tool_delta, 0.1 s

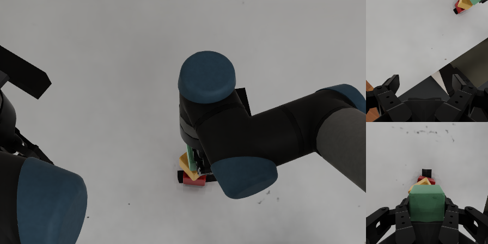R 32 813 311, 0 100 0, 15 0 -99, 45. L -233 597 225, 0 100 1, 84 0 -54, 85. Camera 962, 0 91 42, 100 0 0

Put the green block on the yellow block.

R493495503500500500460
